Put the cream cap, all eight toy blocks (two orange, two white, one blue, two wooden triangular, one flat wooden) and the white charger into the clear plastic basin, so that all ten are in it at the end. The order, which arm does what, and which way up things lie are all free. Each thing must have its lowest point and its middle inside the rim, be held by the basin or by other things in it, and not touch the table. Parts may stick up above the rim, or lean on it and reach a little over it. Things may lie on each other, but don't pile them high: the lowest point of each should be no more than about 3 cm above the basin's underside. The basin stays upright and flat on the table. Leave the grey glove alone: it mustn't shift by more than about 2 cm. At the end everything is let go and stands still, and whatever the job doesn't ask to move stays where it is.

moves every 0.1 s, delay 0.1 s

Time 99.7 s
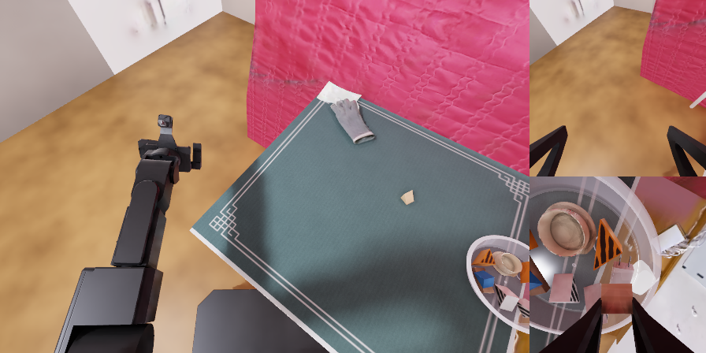C561 R672652255499600501596501474028e642550209 L441631348492554584599514501099e434607231

R502500498
R502500498
R501500498
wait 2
R502505499
R503510498
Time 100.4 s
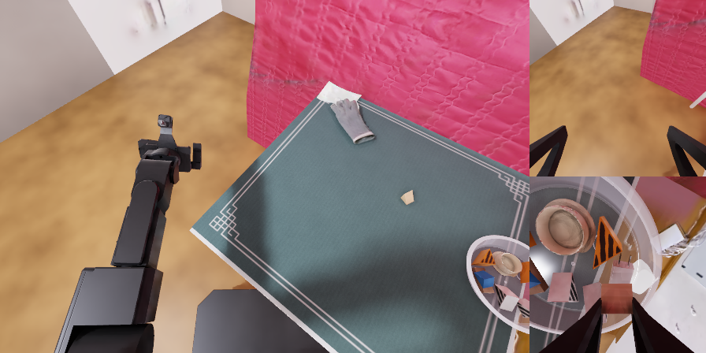C561 R672653255499600500597501475028e642550209 L441631348492554584599514501099e434607231

R502513499
R499515499
R495514497
R495509497
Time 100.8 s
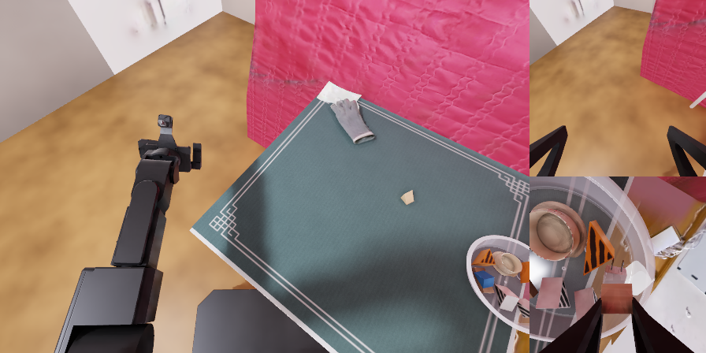C561 R675655255501600500597499476028e641552211 L441631348492554584599514501099e434607231

R497505499
R497504500
R497504500
R497504500
R497504500
R498503499
R499502500
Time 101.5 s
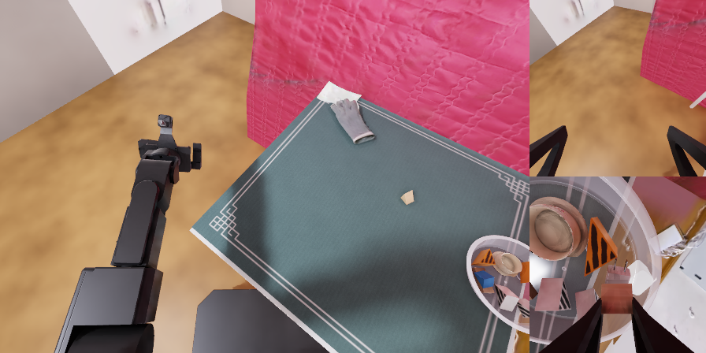C561 R674656255500600500597500475028e641553211 L441631348492554584599514501099e434607231

hold
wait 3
R498506500
R497511500
R497512498
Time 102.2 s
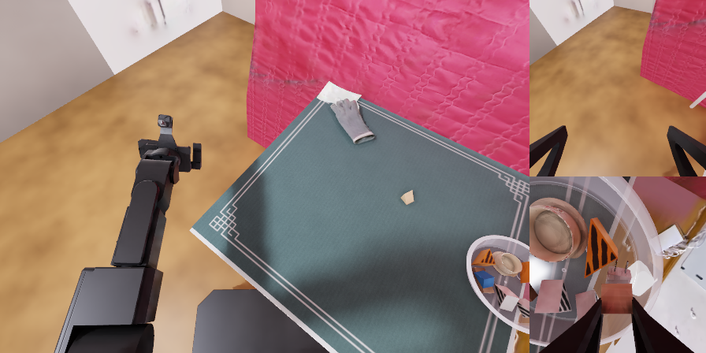C561 R673657255500600500597500474028e640554212 L441631348492554584599514501099e434607231

R498510497
R501505497498500500514
R501502499499500500515
R501502499500500500511
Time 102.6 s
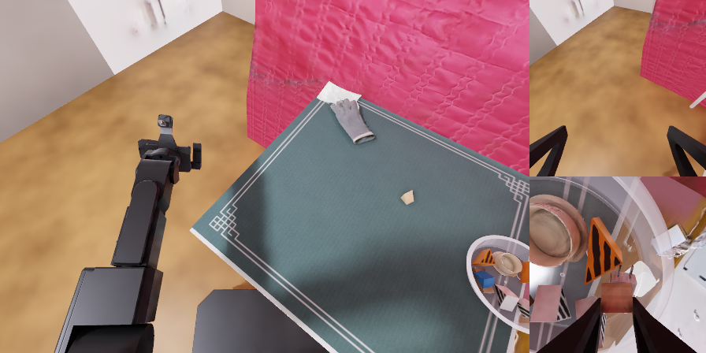C561 R673660255499600500597501474035e639556213 L441631348492554584599514501099e434607231

R501502497
R501502497
hold
hold
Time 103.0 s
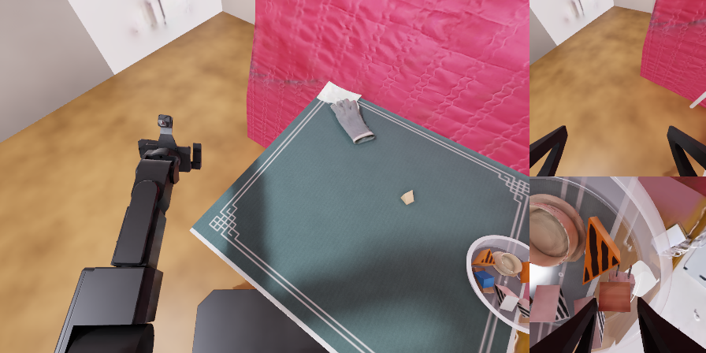C561 R673660254499600500597501474041e640556212 L441631348492554584599514501099e434607231

R499492500
R500483500
R490473510500496500500
R488462524501494498500
R471467547503489500516
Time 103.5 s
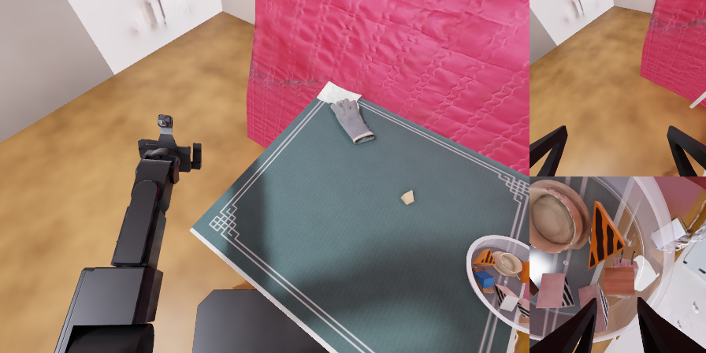C561 R671655254500600497596499474041e641553210 L441631348492554584599514501099e434607231

R458478556503486501516
R451488562504484501509
R447494559502482502500
R444500556502482503500
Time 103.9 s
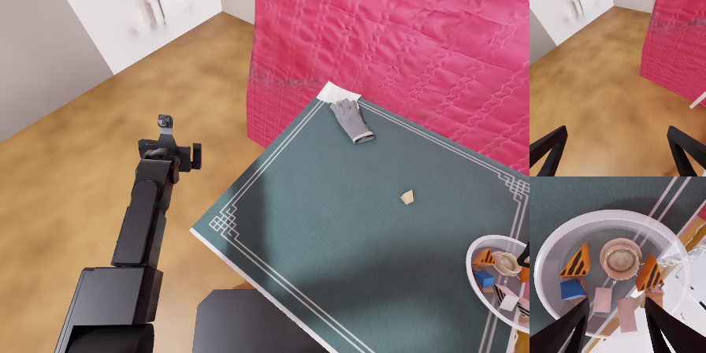C561 R657647273501600498600498491056e641552215 L441631348492554584599514501099e434607231

R446501555502482502500
R448500554501483502500
R449498556502483502500
R451499555502484501500
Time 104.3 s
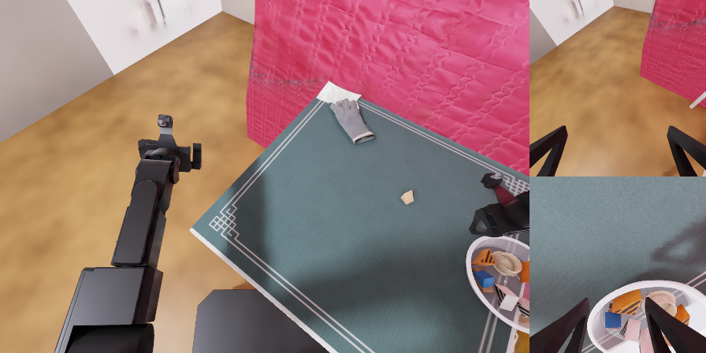C561 R638648295500600498599500516056e637561227 L441631348492554584599514501099e434607231

R452501552501486501500
R456505548500489501500
R460508544500491501500
R472517531500494501500
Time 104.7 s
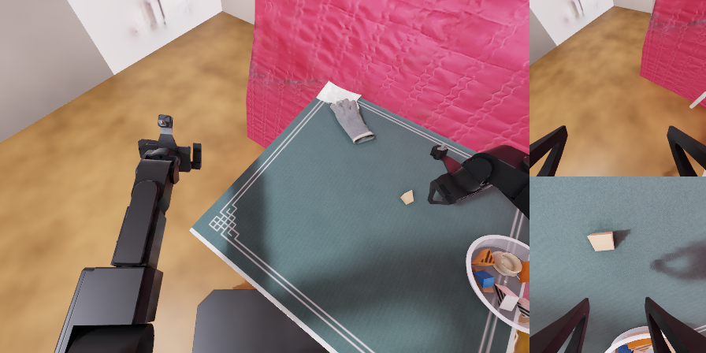C561 R618648316500600500593500536056e629570243 L441631348492554584599514501099e434607231

R483525520
R496527504
R502524497
R505513497
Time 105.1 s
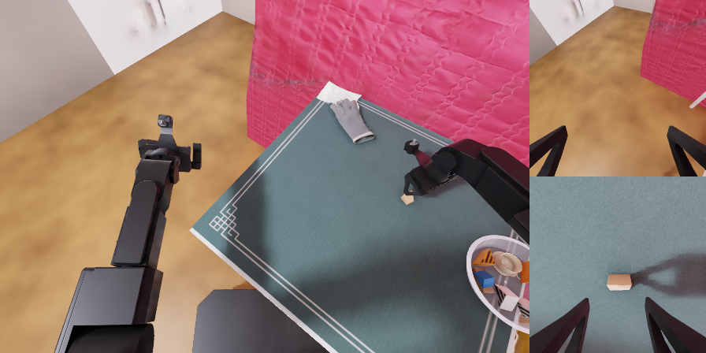C561 R611656324499600500592501540056e622574253 L441631348492554584599514501099e434607231

R504504499
hold
hold
hold
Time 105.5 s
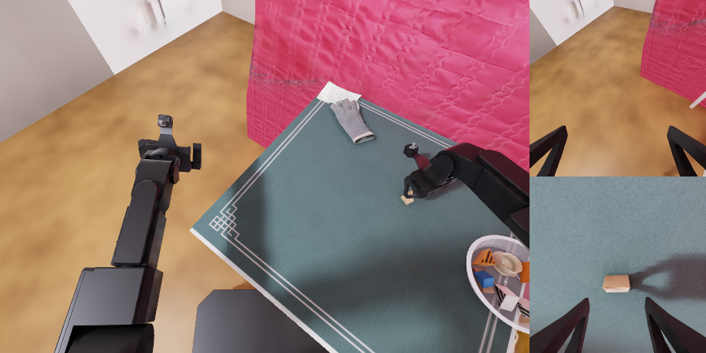C561 R612658323499600499592501539056e621575254 L441631348492554584599514501099e434607231

hold
R500508500500499500500
R500515501
R500519499
R500519497
R501515497
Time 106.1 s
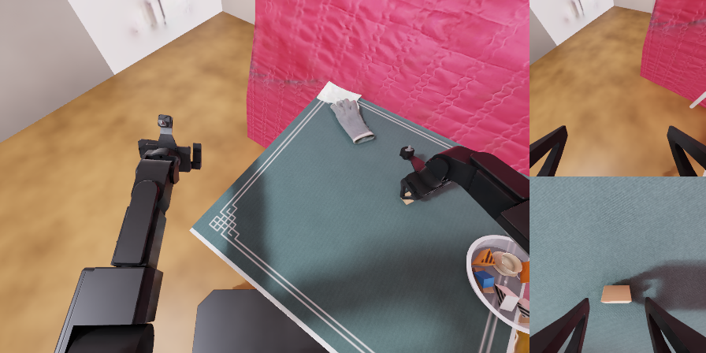C561 R611662324499600500591501541056e619576256 L441631348492554584599514501099e434607231

R502511498
R501506499
R501503499
hold
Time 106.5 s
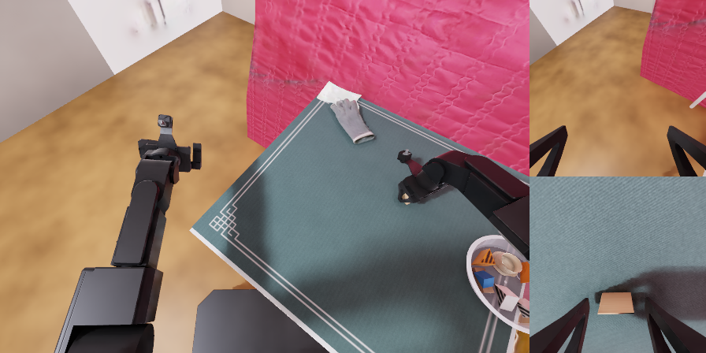C561 R611666323499600500592501540056e617576258 L441631348492554584599514501099e434607231

hold
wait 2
R500501500499499499460
R500501500499499499460
R499500501500500500475
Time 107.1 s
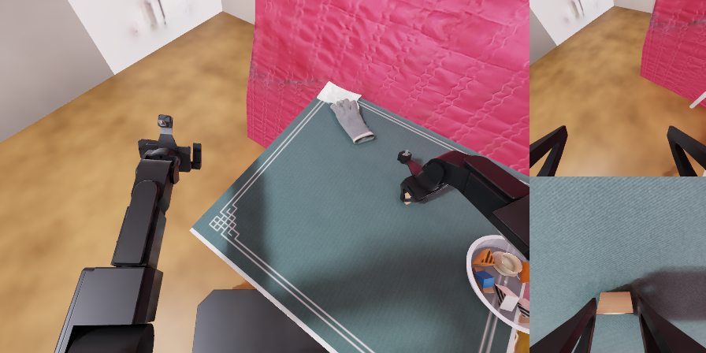C561 R612666323500600499591500541035e617576258 L441631348492554584599514501099e434607231

R499501500500500500489
R500501499500500500489
R500501499500500500489
R500492499500501500490
R500483499500502500490
R503469495502509501490
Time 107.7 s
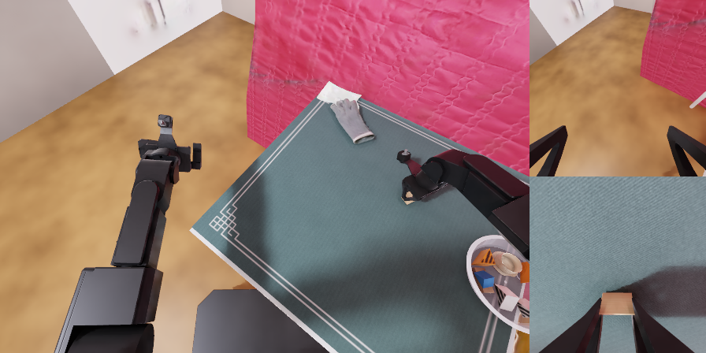C561 R611664323500600498592501540028e618576257 L441631348492554584599514501099e434607231

R516459488502516500490
R529461475502522499490
R533466468503527499490
R531478463502528500490
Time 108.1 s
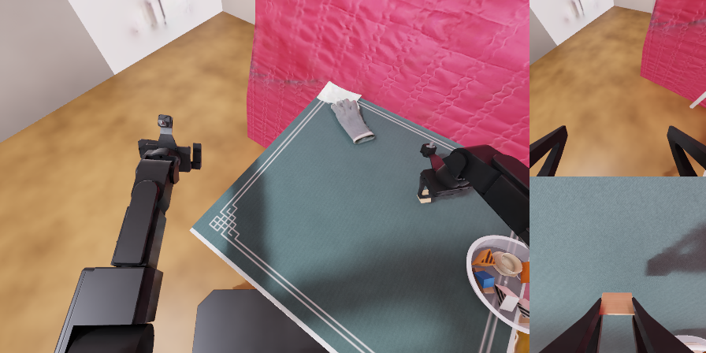C561 R617652316500600498599501511028e624575245 L441631348492554584599514501099e434607231

R531486463502529500490
R529491467502530499490
R529493467501529499490e511491470
R529494468501530500490e510490473
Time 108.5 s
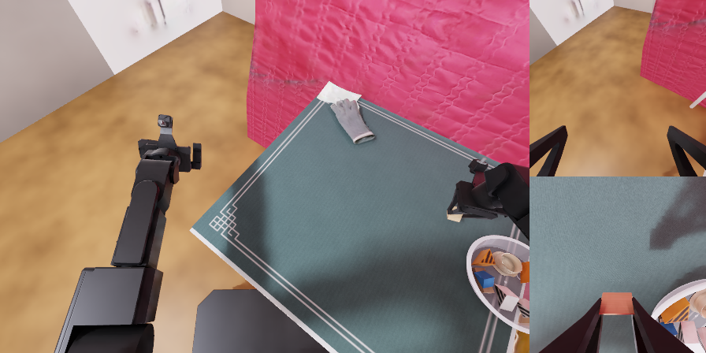C561 R628648301498600498594501466028e629574228 L441631348492554584599514501099e434607231

R535493468500529497490
R531494469501530499490
R528496468501530500490
R530497466502531500490
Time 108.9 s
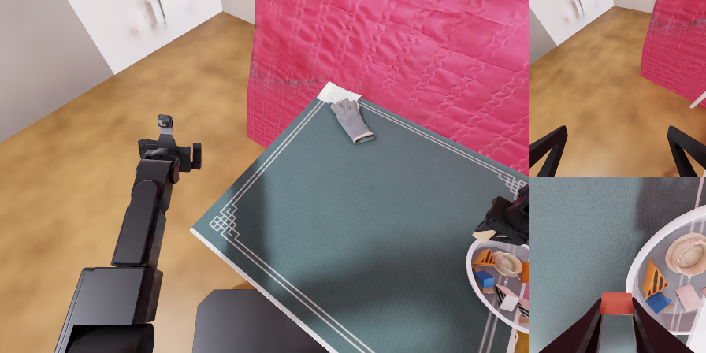C561 R641647288499600498569499428028e630573218 L441631348492554584599514501099e434607231

R528500465502531500490
R529502461501530500490e497501476
R533502459500530500490e497500477
R536503459499524499490
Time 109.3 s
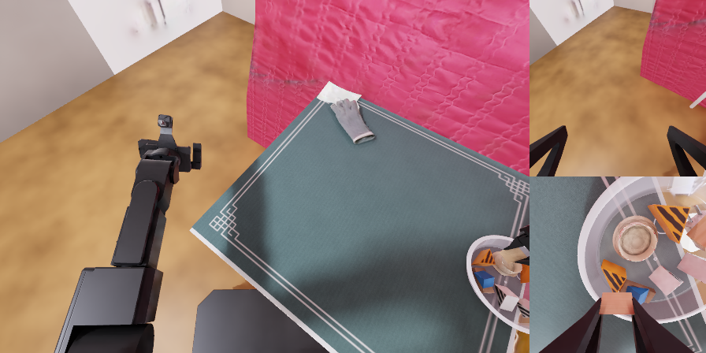C561 R651647274499600500531501405028e629574209 L441631348492554584599514501099e434607231

R530506465500519500490
R518510472499513501490
R513511479499508501490
R507508488500504501490
